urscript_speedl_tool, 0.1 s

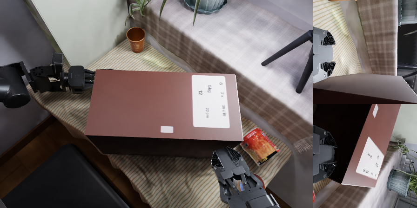R 168 584 125, -21 39 90, 94 -18 29, 0. L -136 701 413, 97 21 13, 13 0 -99, 0. Camera 768, 0 91 41, 100 0 0

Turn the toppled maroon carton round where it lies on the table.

speedl(in_tool([0.002, -0.018, 0.004, 0.04, -0.04, 0.06]), a=5) # right
rq_move(255) # right
speedl(in_tool([0.005, -0.003, 0.012, 0.00, 0.00, 0.00]), a=5) # left
rq_move(255) # left
